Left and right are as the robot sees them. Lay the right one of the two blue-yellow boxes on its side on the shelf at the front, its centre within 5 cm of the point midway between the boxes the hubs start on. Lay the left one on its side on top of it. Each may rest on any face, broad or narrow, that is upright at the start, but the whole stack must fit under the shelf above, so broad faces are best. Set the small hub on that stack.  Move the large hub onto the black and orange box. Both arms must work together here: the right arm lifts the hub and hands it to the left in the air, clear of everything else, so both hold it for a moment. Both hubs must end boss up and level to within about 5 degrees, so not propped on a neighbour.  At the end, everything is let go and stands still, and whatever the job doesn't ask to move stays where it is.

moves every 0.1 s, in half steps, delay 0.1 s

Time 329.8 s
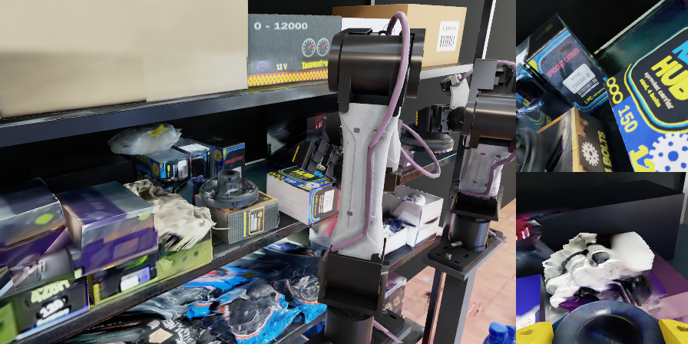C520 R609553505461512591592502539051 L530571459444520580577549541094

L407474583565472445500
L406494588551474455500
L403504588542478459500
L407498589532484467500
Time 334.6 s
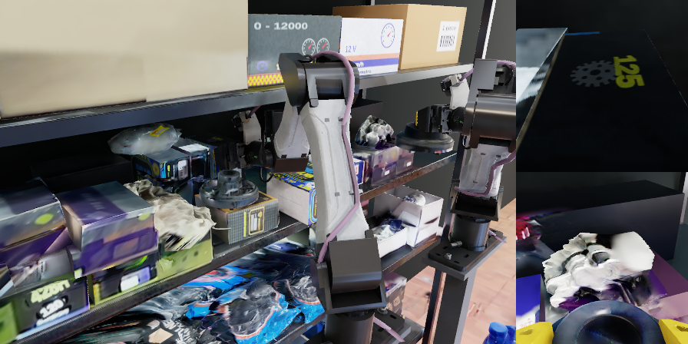C520 R609553505461512591592502539051 L483575497429516568569501572068

L500498500501500501483
L500498500501500501483
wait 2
L499450504519498503490
L496402507537498506490
L512374508558502504490
L527344505579504501490
L534344495592504493490
L539352486597502487490
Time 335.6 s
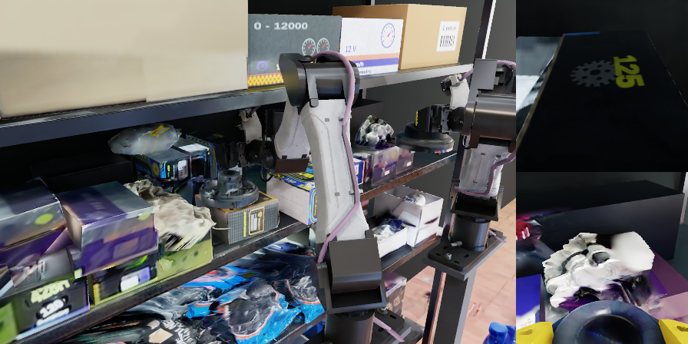C520 R609553505461512591592502539051 L484572498429511570570496571068

L537366477599502481490
L529372470598500477490
L523376465598500474490
L520384462598500472490
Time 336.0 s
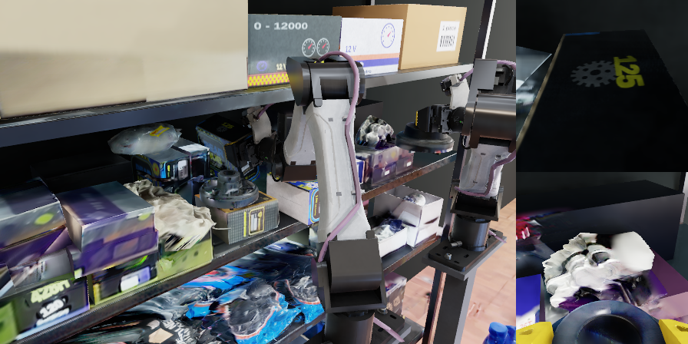C520 R609553505461512591592502539051 L490567497431499573570472566068

L523388459600500469490
L526392456600502466490
L533396451605504457490
L538400445607508448490
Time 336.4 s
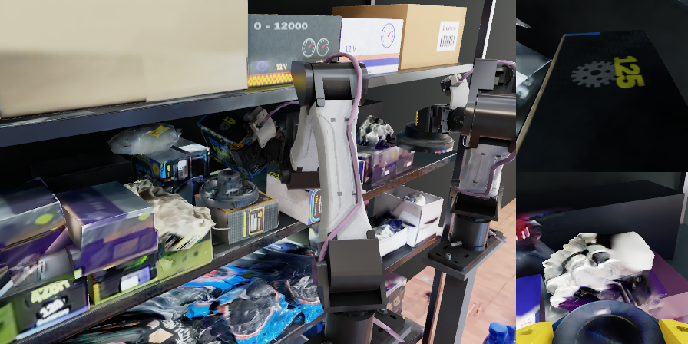C520 R609553505461512591592502539051 L494564493429489570563446556068

L546400439608510441490
L553398435606512439490
L561392428598514438490
L566382425596514438490
